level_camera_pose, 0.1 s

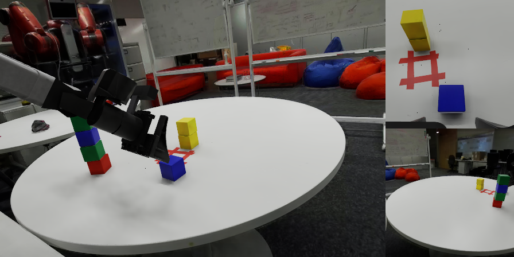R -138 249 549, 50 65 58, 76 0 -65, 74. Camera 328, -5 32 95, 99 16 0
R465562387550565558576500435074

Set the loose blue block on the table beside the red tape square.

R465564386548565558577500436074
